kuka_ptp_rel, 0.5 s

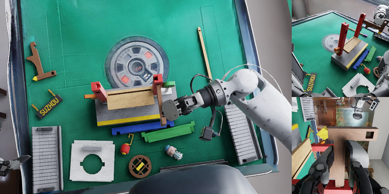R joints -51 -46 38 -85 -131 12 -72, 322 -36 221, -24 97 0, -1 0 100, 18. L joints 88 24 -33 -107 36 -30 76, 301 358 331, 61 -79 -3, -78 -61 16, 120. Camera 216 33 1147, 17 -2 -98, -13 -99 0

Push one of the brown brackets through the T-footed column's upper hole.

R: PTP_REL {A1 2.91, A2 -1.29, A3 -1.74, A4 3.34, A5 1.25, A6 0.36, A7 -1.07}
R: GRIP(0.0)
L: GRIP(120.6)
